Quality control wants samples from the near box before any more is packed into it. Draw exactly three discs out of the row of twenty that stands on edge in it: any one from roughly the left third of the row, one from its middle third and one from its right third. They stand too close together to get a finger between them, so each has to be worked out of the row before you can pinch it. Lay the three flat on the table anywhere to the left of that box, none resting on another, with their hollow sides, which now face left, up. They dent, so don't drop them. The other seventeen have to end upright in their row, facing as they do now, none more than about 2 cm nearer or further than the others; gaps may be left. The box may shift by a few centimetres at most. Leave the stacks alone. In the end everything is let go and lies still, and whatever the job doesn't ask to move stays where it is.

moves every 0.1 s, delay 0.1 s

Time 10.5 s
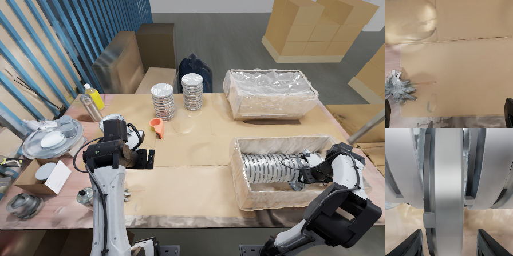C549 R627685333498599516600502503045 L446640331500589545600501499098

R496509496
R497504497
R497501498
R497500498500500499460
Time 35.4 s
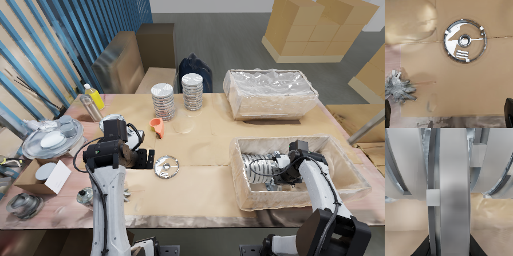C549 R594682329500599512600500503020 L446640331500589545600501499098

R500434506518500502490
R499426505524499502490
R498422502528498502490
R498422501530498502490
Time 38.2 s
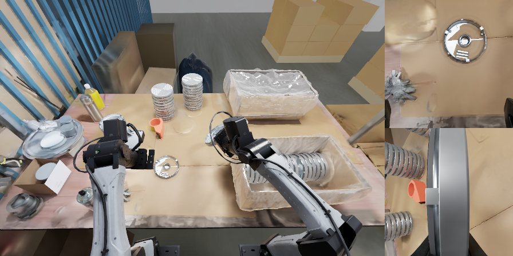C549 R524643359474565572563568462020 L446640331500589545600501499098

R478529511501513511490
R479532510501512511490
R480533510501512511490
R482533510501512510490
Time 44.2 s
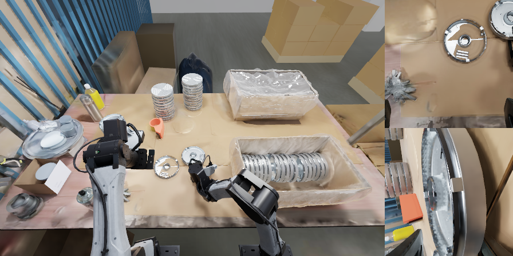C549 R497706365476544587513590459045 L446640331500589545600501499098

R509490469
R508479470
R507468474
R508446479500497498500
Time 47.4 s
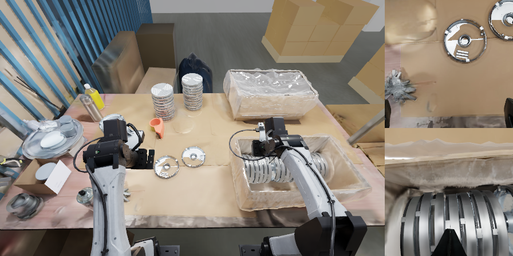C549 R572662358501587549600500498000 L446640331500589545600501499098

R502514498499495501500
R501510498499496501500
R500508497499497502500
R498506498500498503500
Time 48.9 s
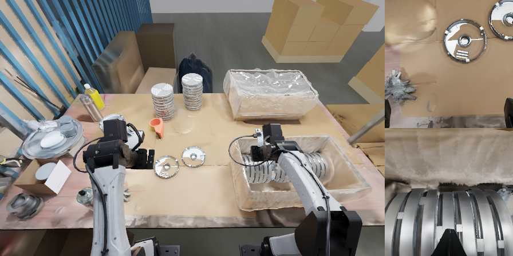C549 R574671358501588547600498503000 L446640331500589545600501499098

R498498498
R499498498
R499498498
R499498498
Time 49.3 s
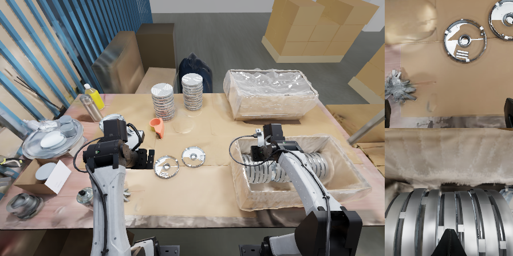C549 R574671358499588547600499503000 L446640331500589545600501499098

R499498498
R499498498
R499498498
R499498498
R500498498
R500498498
R500498499
R500498499
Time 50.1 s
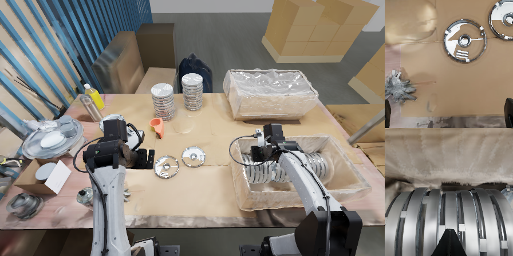C549 R573671358498588547600500504000 L446640331500589545600501499098

R500498499
R500498499
R500498499
R500498499
R500498499
R500504499
R500510499
R500517500
R500519500
R500518497
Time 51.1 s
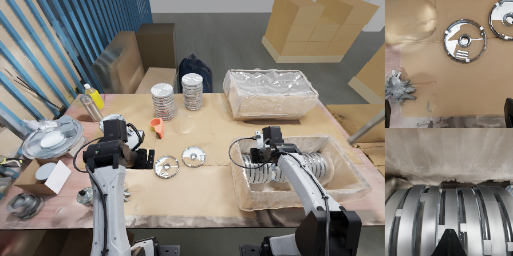C549 R573675357498589546600500504000 L446640331500589545600501499098

R500516496
R500513490498500500500
R501512486495500500500
R502511478491500499500
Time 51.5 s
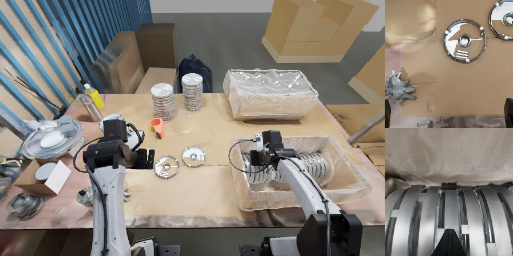C549 R573676357498586550600500504000 L446640331500589545600501499098

R502510472488500499500
R503510466486500499500
R503511465486500499500
R503512464485500499500
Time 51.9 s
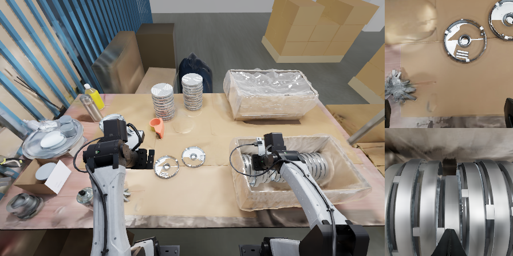C549 R573676348498591542600500504000 L446640331500589545600501499098

R503513464486500499500
R503513467487500499500
R503514467487500499500
R503514474489500499500
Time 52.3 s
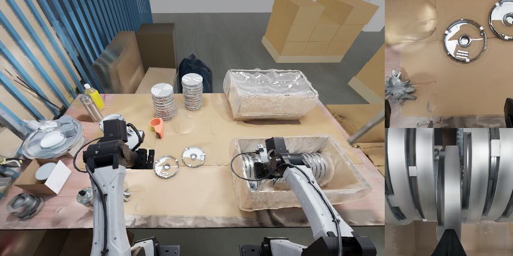C549 R574677335498595530600501503000 L446640331500589545600501499098

R503513480491500499500
R502512486493500499500
R502511490494500499500
R502501494495500499500
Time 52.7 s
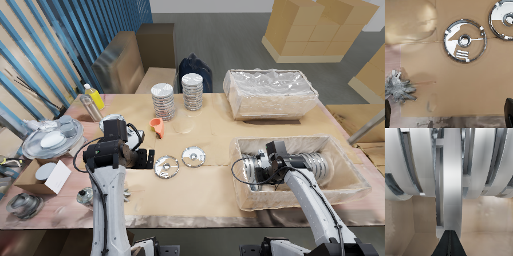C549 R574678329499597524600501503000 L446640331500589545600501499098

R501491496496500499500
R501487501495500499540
R501482513498500499540
R500486515499500499529
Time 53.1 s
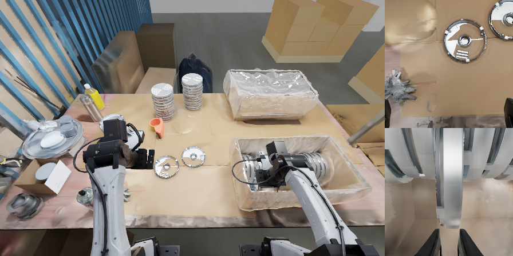C549 R574676326499599517600501503028 L446640331500589545600501499098

R500491513500500499507
R500493511
R501495510
R501496509
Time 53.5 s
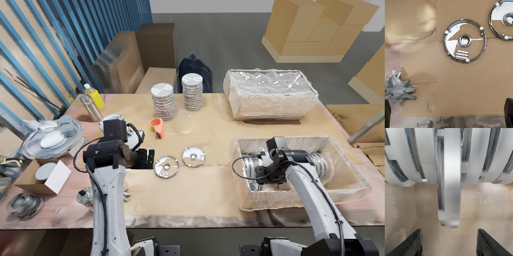C549 R574674327499599516600501503045 L446640331500589545600501499098

R500497508
R500497508
R501497508
R500497508
R500497508
R501497508
R501497508
R500497508
R501497508
R500497508
R500497508
R501497508
R501497508
R500497508
R500497508
R501497508
R501497508
R500497508
R501497508
R501497508
R500497508
R500497508
R500505510
R499514511
R499524510
R500534504497500499500
R500532502496500499500
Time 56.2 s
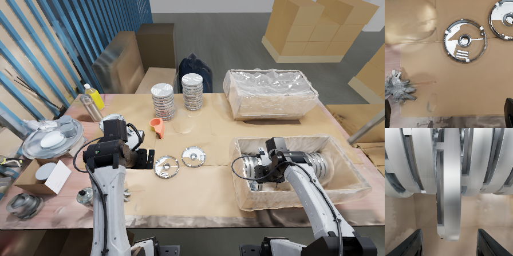C549 R574677330499598519600501503045 L446640331500589545600501499098

R500528501496500499500
R500521501497500499500
R500516501
R500511502
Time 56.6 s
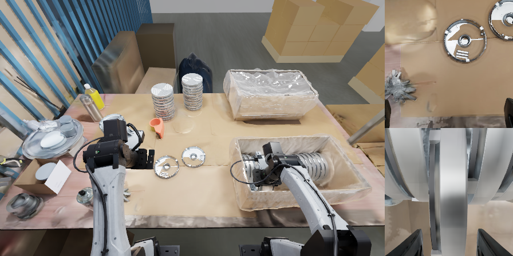C549 R574684329499598518600501503045 L446640331500589545600501499098

R500508503
R500507503498500499460
R500507503498500499460
R500507503498500499477
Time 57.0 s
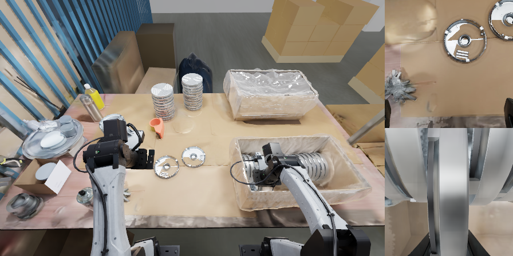C549 R574685329499598518600501503022 L446640331500589545600501499098

R500507503498500499481
R500507503498500499481
R500507503498500499481
R500503503
R500499503
R500487503
R500475503
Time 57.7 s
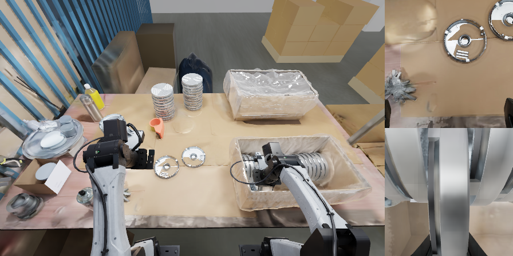C549 R574685329499599517600501503020 L446640331500589545600501499098

R500456504504500500490
R500441510511500500490
R500429510519500501490
R500423506525500501490
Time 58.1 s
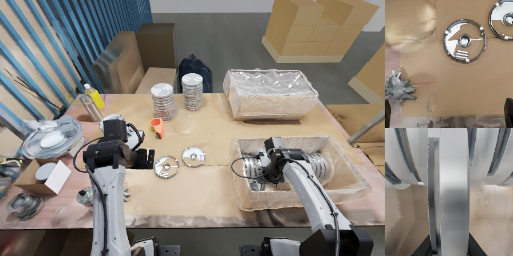C549 R574675328499599513600501503020 L446640331500589545600501499098

R500418503529500501490
R500417502530500501490
R492421500528503505490
R484423498527505509490
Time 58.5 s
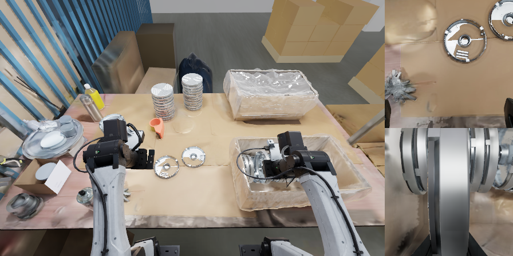C549 R574654329498592538600500503020 L446640331500589545600501499098

R472431497522508515490
R463438495519510520490
R459453495514512523490
R460464494510514524490
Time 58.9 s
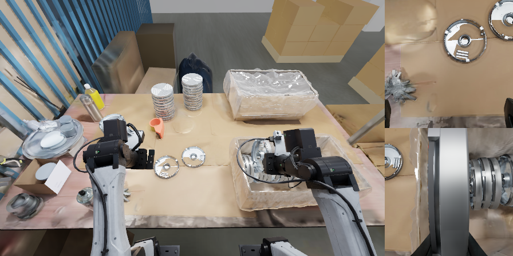C549 R564636329490582556599511501020 L446640331500589545600501499098

R461474496509515524490
R463479497508517524490
R466490496505517523490
R469503495502517521490
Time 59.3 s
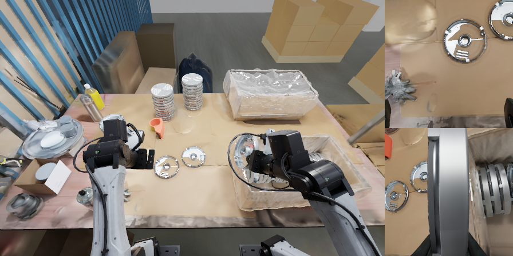C549 R548632329477574563594533496020 L446640331500589545600501499098

R470511497500516520490
R472513497500516520490
R475512497501515519490
R476512497501515518490
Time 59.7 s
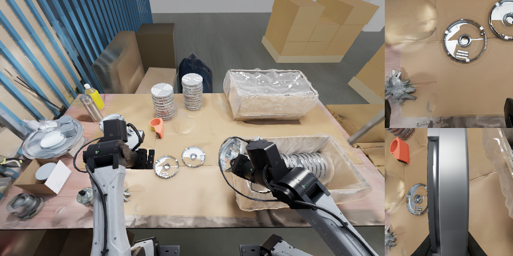C549 R534639328469570564585550486020 L446640331500589545600501499098

R476513498501514518490
R477514499501514518490
R478515499501513517490
R478515499501513517490
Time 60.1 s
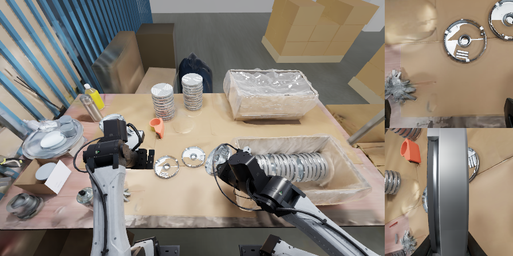C549 R523648327463565566574563479020 L446640331500589545600501499098

R478514499501513517490
R478516500500512516490
R477520501500512515490
R477522502499512514490
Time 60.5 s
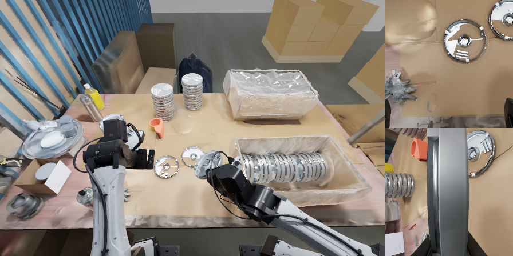C549 R513656326458558569561575474020 L446640331500589545600501499098

R477525501499511513490
R478524502499511514490
R479524502500511513490
R480526501499511512490
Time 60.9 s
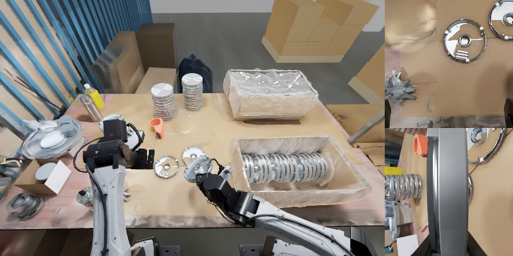C549 R502666326454553571547583469020 L446640331500589545600501499098

R480527501499510512490
R482526502500510512490
R484529502500509511490
R486532502500509509490
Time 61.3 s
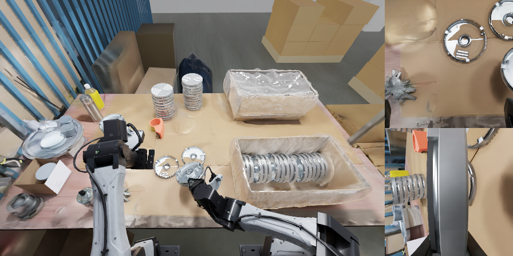C549 R494677326452547573534588466020 L446640331500589545600501499098

R488532501500508508490
R495520501500507505490
R499516502501506503490
R500511504502505503490
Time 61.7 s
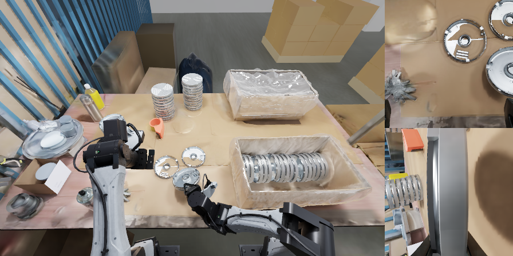C549 R490689326452546575527589463020 L446640331500589545600501499098

R499514503502504502490
R501515501502504501490
R501510501502503501490
R501507502502503501490
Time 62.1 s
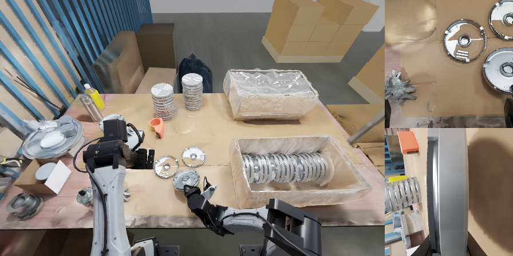C549 R489695326452545575524589462020 L446640331500589545600501499098

R501504502502503501490
R500504503502503501490
R501501502502503501490
R501502502502503501490
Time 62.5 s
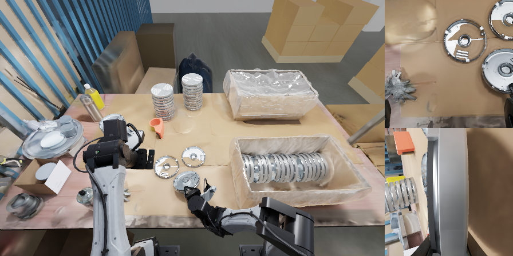C549 R489698326452545575524589462020 L446640331500589545600501499098

R501504502502503500490
R501505502502503500490
R502504501
R502503500
